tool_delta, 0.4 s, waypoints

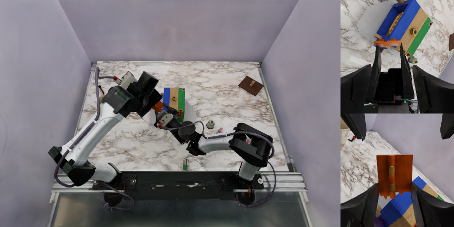R -41 750 453, -65 -13 75, 69 -51 51, 51. L -70 664 429, 8 76 64, 71 -50 50, 66. Camera 951, 1 87 50, 100 -1 0

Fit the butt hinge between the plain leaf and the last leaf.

R512508501498504501459 L500500500500500500501
